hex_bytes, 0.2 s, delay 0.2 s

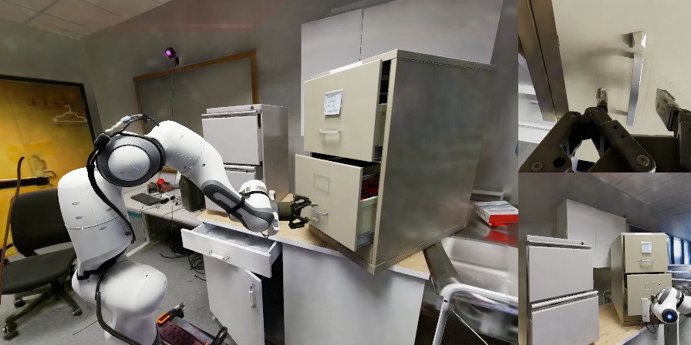R 215 370 782, 95 17 25, 16 -99 5, 54. Camera 588, -1 24 97, 100 5 0

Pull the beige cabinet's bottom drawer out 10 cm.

80382F6BF80C8048020A6
